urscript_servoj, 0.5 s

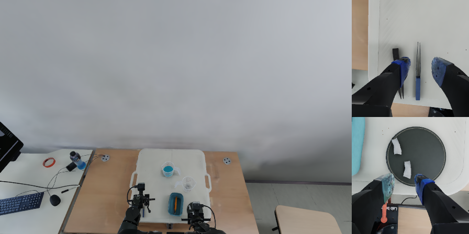R joints -3 37 -50 97 45 -41 -21, 221 -131 62, 57 2 -82, 2 -100 -1, 24. L joints -6 -20 14 80 -24 16 56, 300 195 66, 39 4 -92, 9 -100 -1, 27. Camera -88 14 1238, 70 -1 -72, 1 -100 3
servoj([-0.0606, 0.6489, -0.8707, 1.6896, 0.7833, -0.7142, -0.3579]) # right
rq_move(189) # right
servoj([-0.1130, -0.3510, 0.2465, 1.3944, -0.4191, 0.2743, 0.9858]) # left
rq_move(182) # left

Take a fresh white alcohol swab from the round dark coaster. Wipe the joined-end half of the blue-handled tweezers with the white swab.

servoj([-0.1088, 0.5181, -0.7614, 1.5949, 0.6837, -0.6963, -0.4133]) # right
rq_move(188) # right
servoj([-0.1528, -0.3184, 0.2564, 1.2610, -0.4188, 0.2541, 0.9371]) # left
rq_move(179) # left
